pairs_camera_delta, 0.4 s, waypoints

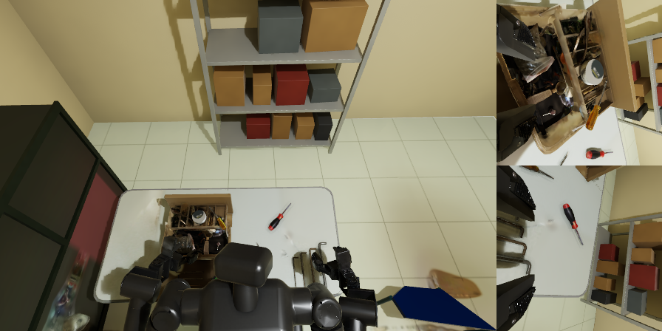R 336 373 1199, -18 -31 93, 97 -22 12, 82. L -278 377 1238, 29 -12 95, 93 25 -25, 69. Camera 1392, -2 -57 -82

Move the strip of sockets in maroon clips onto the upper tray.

L: position x=+34 y=-13 z=+17 rotation rx=-5.4 ry=+0.9 rz=+3.4 grip=-8
